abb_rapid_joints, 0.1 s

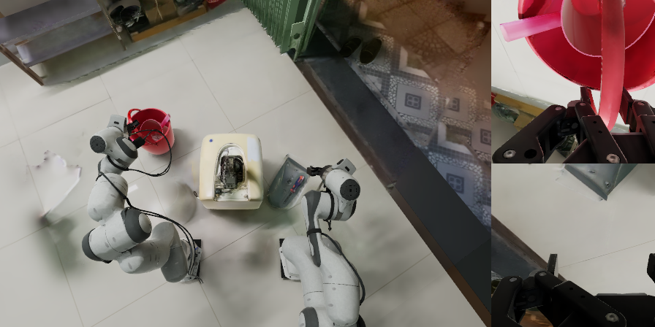R joints -5 -63 -6 -160 -3 127 -7, 354 -362 412, 49 -2 -87, -1 100 -2, 88. L joints -69 -13 91 -129 -18 161 11, 609 538 316, 62 -6 -79, -40 84 -37, 32. Camera 2 12 1564, 31 -3 -95, -1 -100 3
T_ROB_R: MoveAbsJ [-4.6,-62.5,-5.8,-160.3,-2.6,126.9,-7.2], vmax, fine, tool0;
T_ROB_R: g_MoveTo 87.6;
T_ROB_L: MoveAbsJ [-68.9,-13.2,90.5,-128.9,-18.5,161.3,10.8], vmax, fine, tool0;
T_ROB_L: g_MoveTo 31.6;

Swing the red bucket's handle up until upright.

T_ROB_L: MoveAbsJ [-63.5,-4.5,82.7,-130.3,-16.5,164.4,5.7], vmax, fine, tool0;
T_ROB_L: g_MoveTo 31.7;
